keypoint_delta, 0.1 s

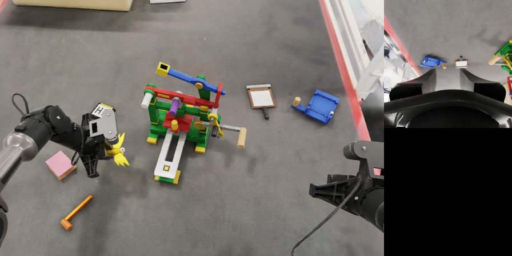R 291 564 255, 2 79 61, -100 -1 4, 34. L -222 718 406, 32 92 21, -22 -14 97, 18. Camera 795, 0 83 56, 100 0 0

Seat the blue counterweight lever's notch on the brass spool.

R500500500500500500500500500 L506476500510487518506487554
